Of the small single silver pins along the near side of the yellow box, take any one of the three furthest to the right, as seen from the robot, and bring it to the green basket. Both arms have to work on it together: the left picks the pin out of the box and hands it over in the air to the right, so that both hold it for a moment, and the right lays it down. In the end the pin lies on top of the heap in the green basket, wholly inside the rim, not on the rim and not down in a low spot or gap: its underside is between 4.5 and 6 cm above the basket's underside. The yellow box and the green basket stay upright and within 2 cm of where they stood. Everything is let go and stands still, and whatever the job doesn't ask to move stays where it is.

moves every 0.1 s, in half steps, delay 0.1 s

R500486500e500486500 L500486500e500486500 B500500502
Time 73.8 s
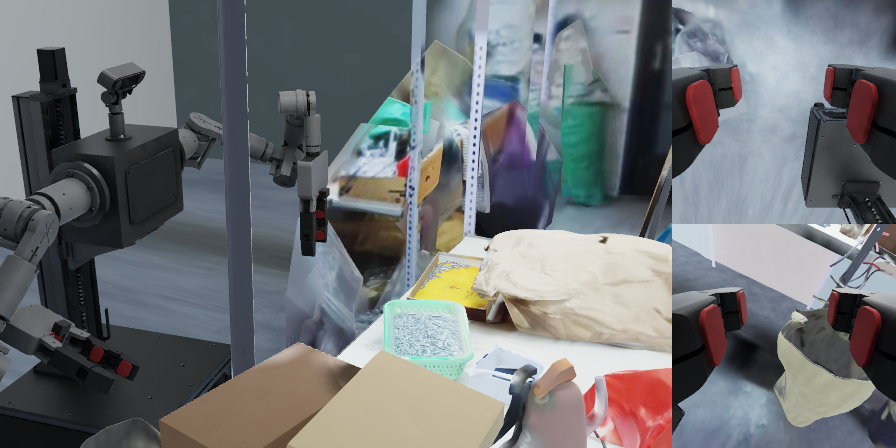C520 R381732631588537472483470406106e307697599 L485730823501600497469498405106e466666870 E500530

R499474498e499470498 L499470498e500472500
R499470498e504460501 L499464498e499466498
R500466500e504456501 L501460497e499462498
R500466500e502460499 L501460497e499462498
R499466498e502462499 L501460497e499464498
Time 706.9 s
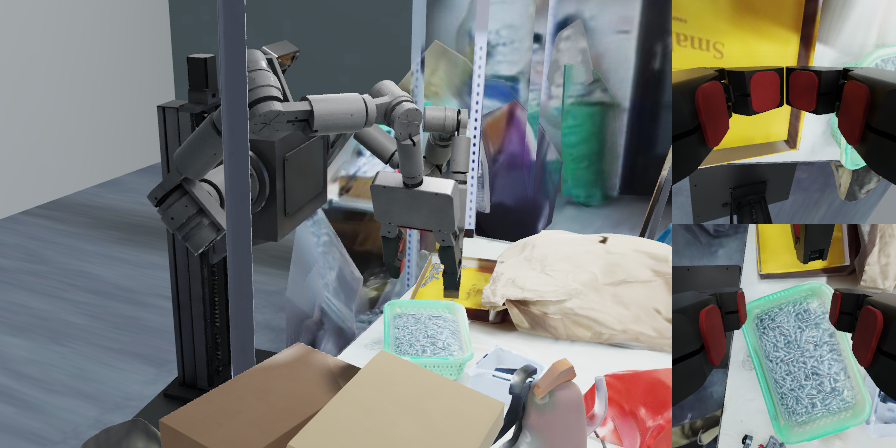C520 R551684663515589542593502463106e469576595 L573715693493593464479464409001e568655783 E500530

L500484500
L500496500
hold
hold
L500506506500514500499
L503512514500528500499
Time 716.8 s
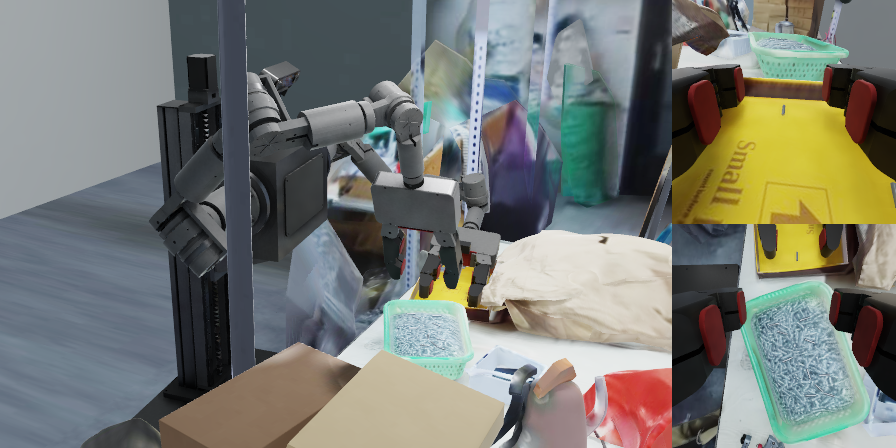C520 R552684662516589542593501463106e468586597 L572712694469519407405498531106e556689843 E500530

L499504498497504497500
L499506498497504497500
L500504500
L500504500497502497500
L500504500497504497500
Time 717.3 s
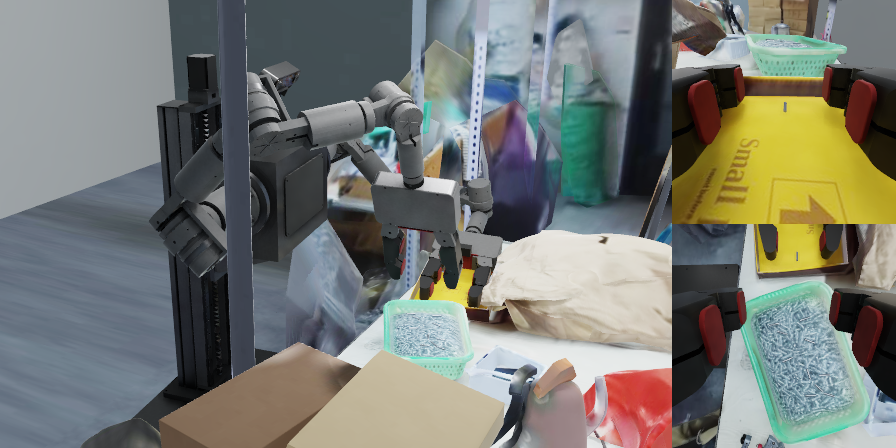C520 R552684662516589542593501463106e468586597 L572713694467517407406502534106e556690840 E500530

L498506501495504498500
L500506500495504498500
L499504498
hold
hold
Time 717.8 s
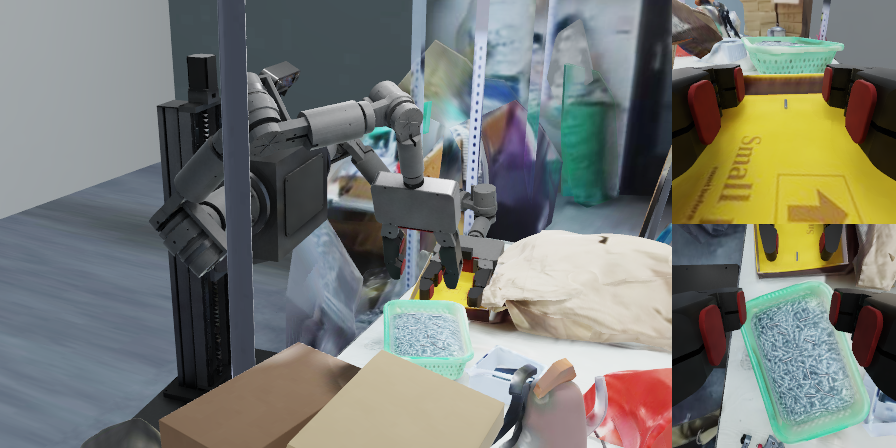C520 R552684662516589542593501463106e468586597 L572714694464515408407504536106e557692837 E500530

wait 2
L500502500
L500504500
L500506500
L500506500
L500506500
L499506498
L499506498
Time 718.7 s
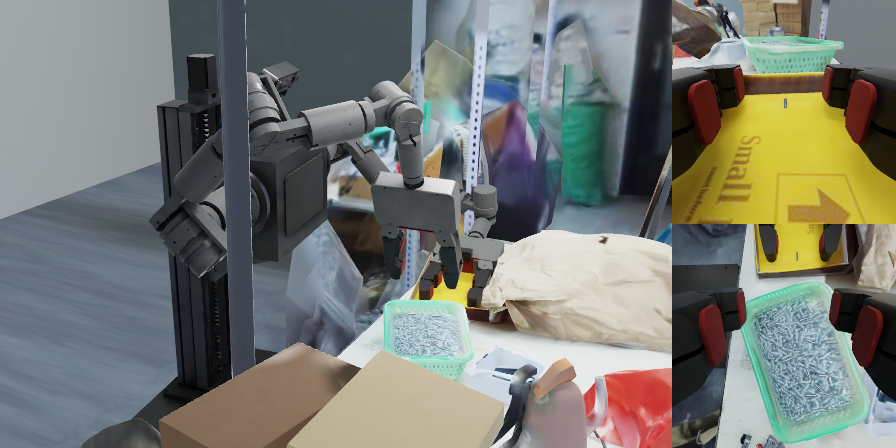C520 R552684662516589542593501463106e468586597 L572715694464514408407505537106e557692836 E500530

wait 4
L500504500
L500504500
L500504500
L500504500
hold
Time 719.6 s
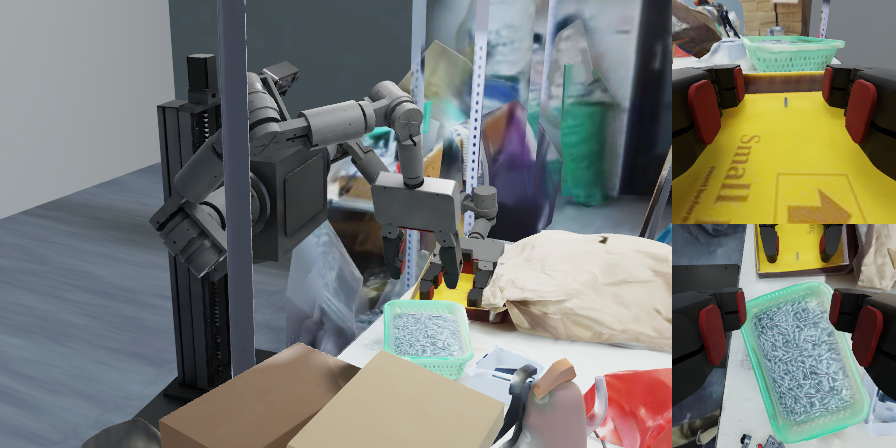C520 R552684662516589542593501463106e468586597 L572715694464514408407505537106e556692836 E500530

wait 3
L500500500500496500500
L500498500500494500500
L500502500
L500504500
hold
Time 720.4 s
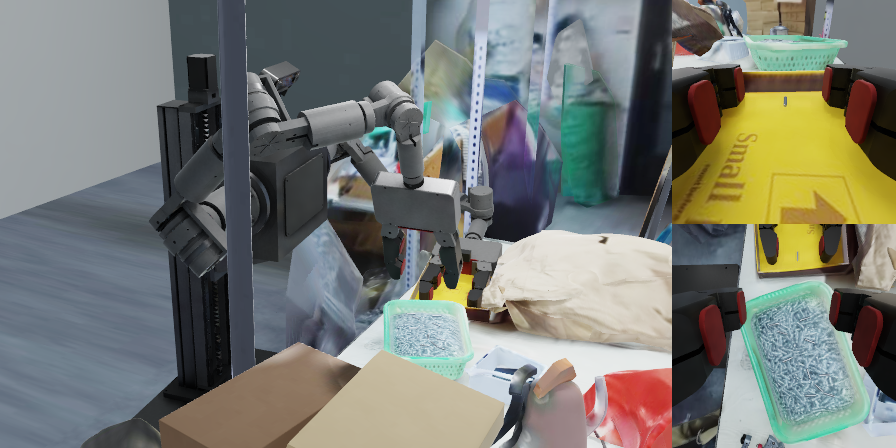C520 R552684662516589542593501463106e468586597 L572716693466514407406504535106e555693838 E500530

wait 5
L501500502
L501500504
hold
hold
hold
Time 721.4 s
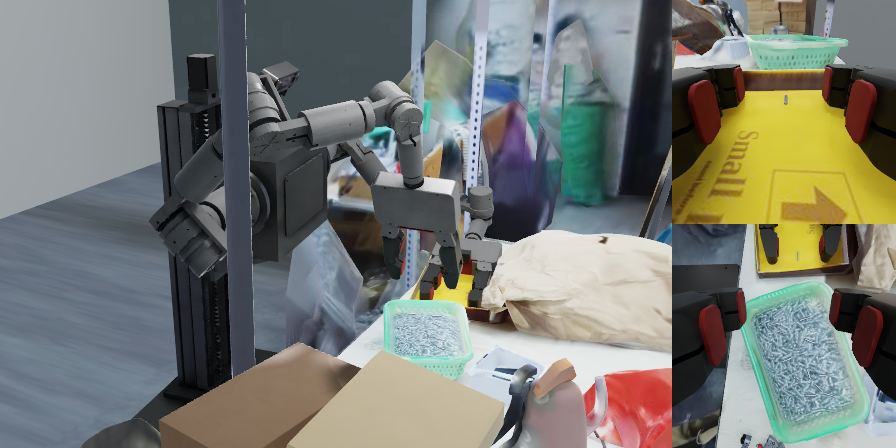C520 R552684662516589542593501463106e468586597 L572716694467514407406504534106e555693838 E500530

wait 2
L501504502500500500460
L500508500500500500460
L502508499500500500460
L502506499500500500460
L500506500500500500496
L500506500500500500483
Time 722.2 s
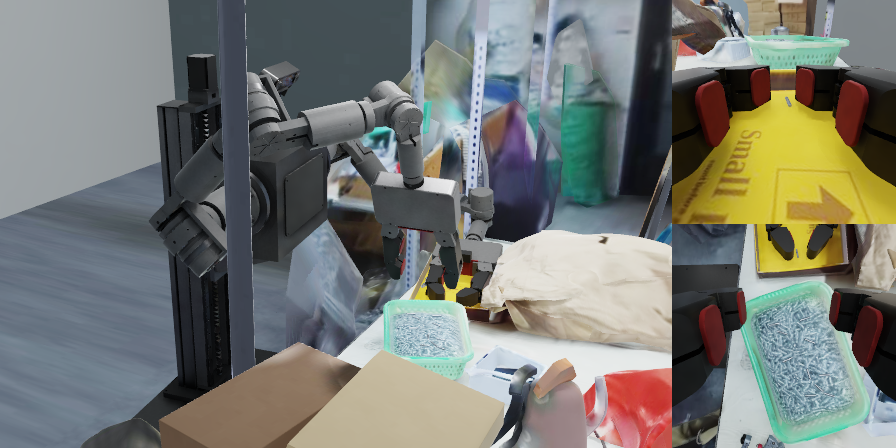C520 R552684662516589542593501463106e468586597 L573717694467514407406505534003e555693838 E500530

L501504502
L501504502
hold
hold
hold
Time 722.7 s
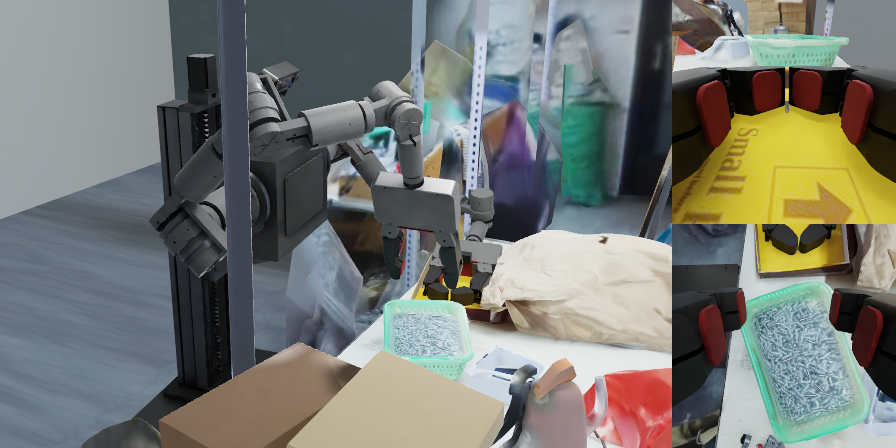C520 R552684662516589542593501463106e468586597 L573717694467514407406505534002e555693838 E500530

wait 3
L500492500
L500484500
L500482500506500498499
L501480502510500498499
L501490504519500495499
L501498504526502490499
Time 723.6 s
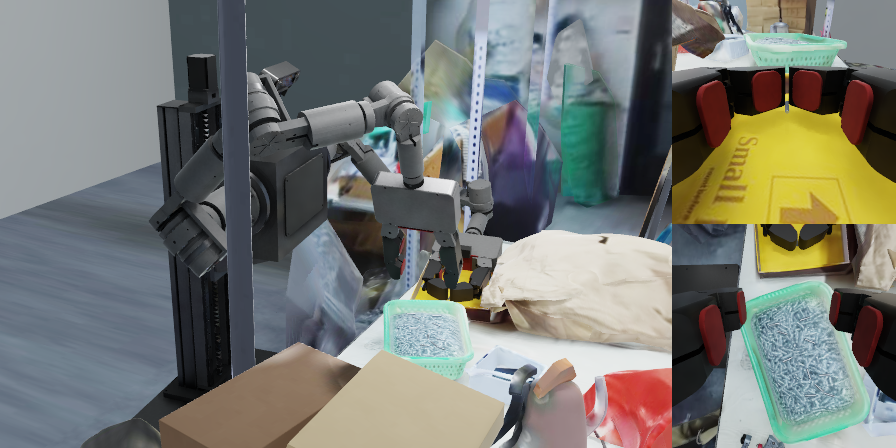C520 R552684662516589542593501463106e468586597 L572715695467522408406503535002e558687840 E500530

L501500504529502487499
L503500503530500489499
L503500503530500489499
L503500503529502487499
L503500501529502487499
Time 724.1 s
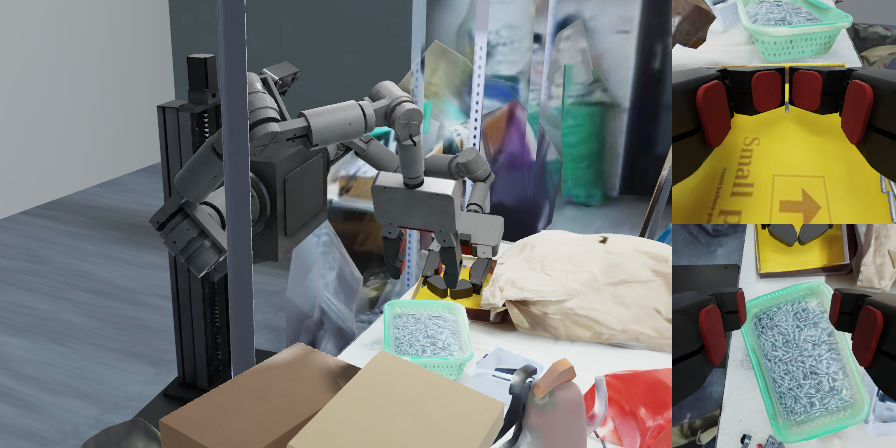C520 R552684662516589542593501463106e468586597 L573715696469549418407503537002e567671840 E500530

L503500501529500487499
L503500501529500487499
L503500503529502487499e527458436
L503498501530502489499e524468423
L500498500530502489499
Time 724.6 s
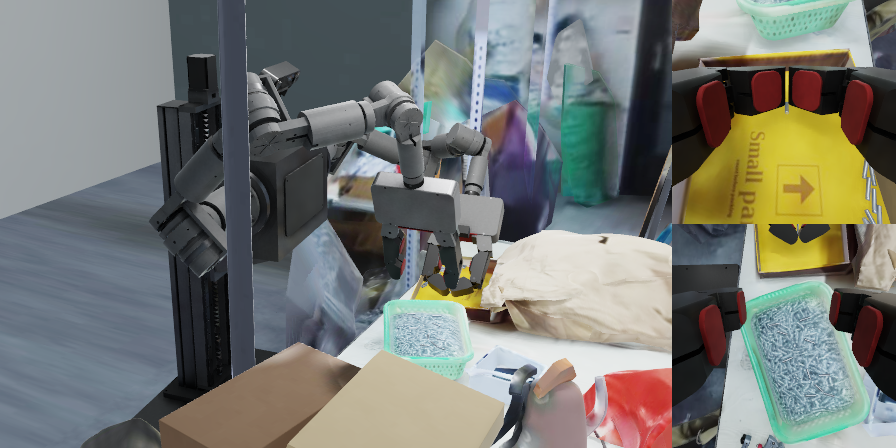C520 R552684662516589542593501463106e468586597 L573715696474570433408503538002e574657830 E500530

L501500502529502487499
L501500502529502487499e510464407
L500500500521500492499e503496424
L497502499511500496499
L499506503507500497499
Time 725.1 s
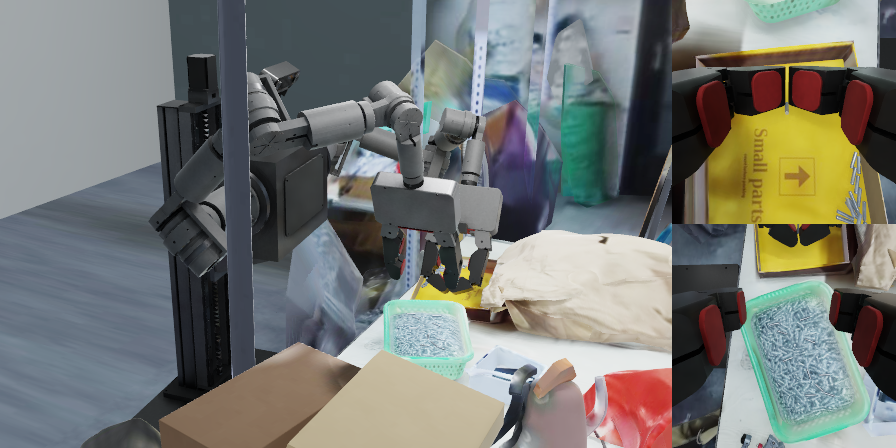C520 R552684662516589542593501463106e468586597 L573715696481585452408502540002e577650809 E500530

L499506503507500497499e496518467
L500504500507500497499e495526459
hold
L500504500
L497504499502500499499e495522481
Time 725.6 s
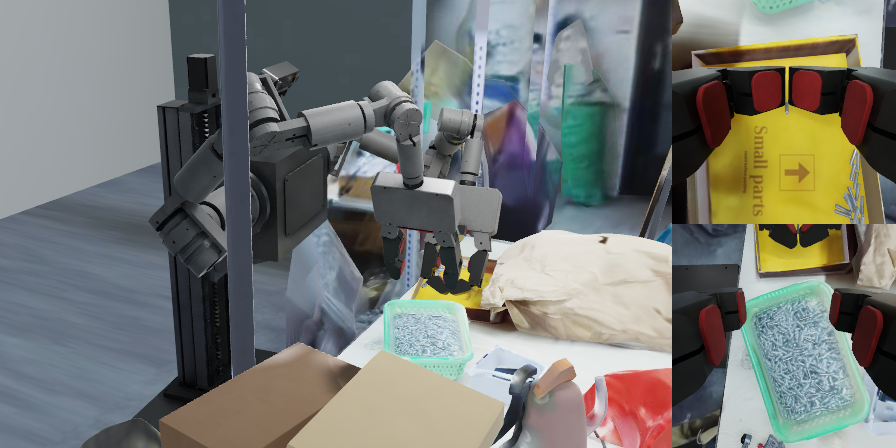C520 R552684662516589542593501463106e468586597 L573716696483588456409502541002e576652803 E500530

L498504501e494526472
L497504499
hold
hold
hold
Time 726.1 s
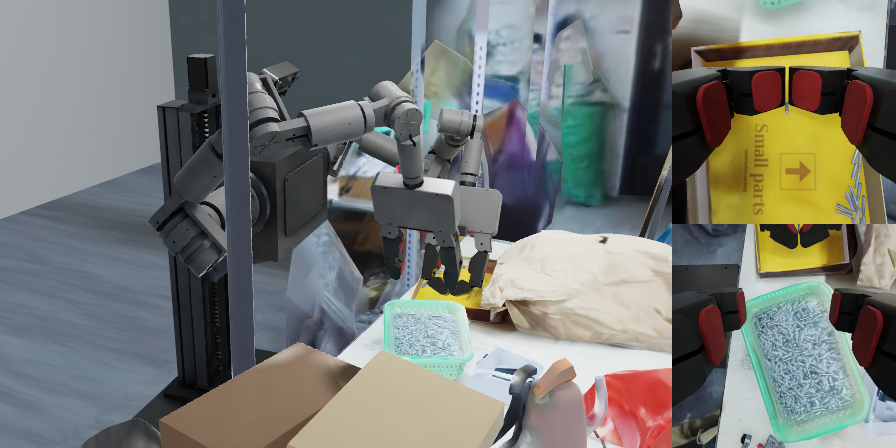C520 R552684662516589542593501463106e468586597 L573717697483588457408502540002e575656800 E500530

hold
L500502500
L500504500
L500506500
L500506500e493522481
L500506500e492528478
L498508501
L500506500
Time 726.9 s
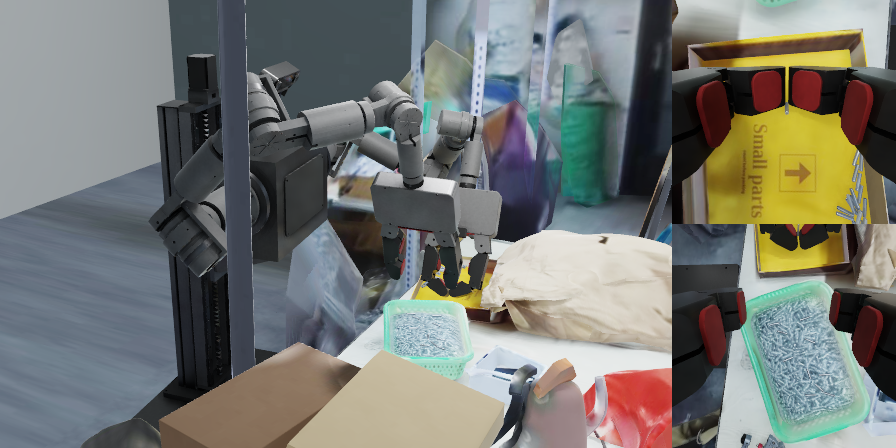C520 R552684662516589542593501463106e468586597 L573718697483588457408502540002e574659798 E500530

hold
Le495510487
Le495508487
hold
hold
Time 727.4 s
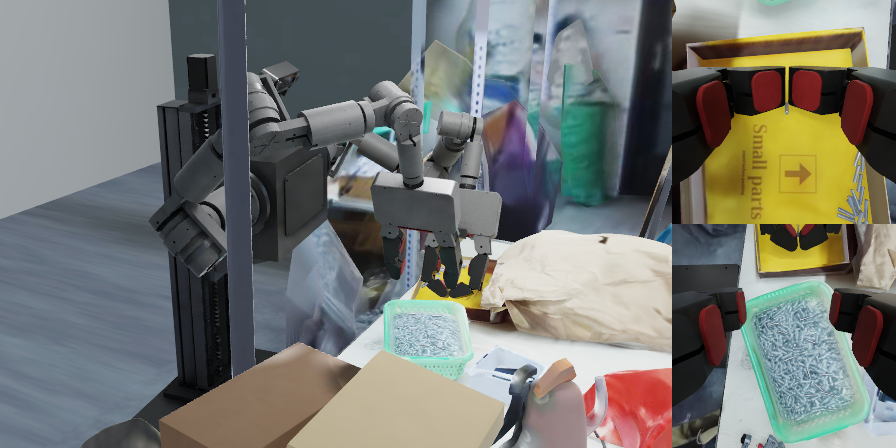C520 R552684662516589542593501463106e468586597 L573718696483588456408502540002e574661797 E500530

hold
hold
R500504513501500497500
R500506523
R500508528504500499500
R500508528
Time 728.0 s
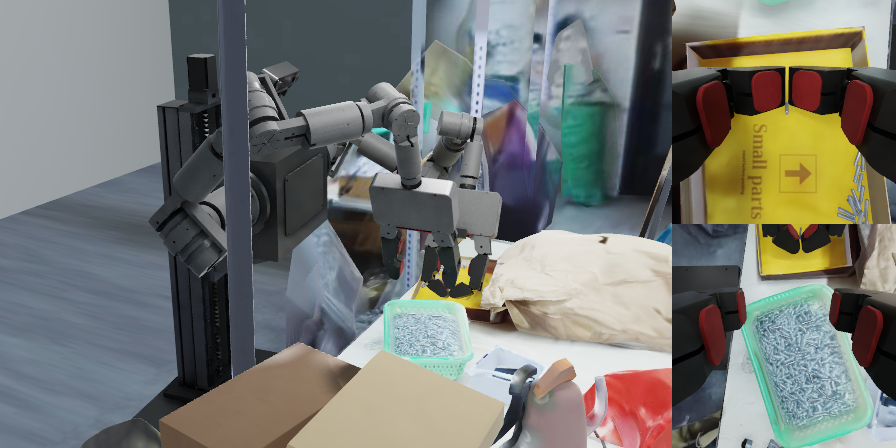C520 R552685666517589543593500463106e468586598 L573718697483588457408502540002e574661797 E500530

R500508528504500499500
R501506519
R501506519
R501508525502500499500
R501508530
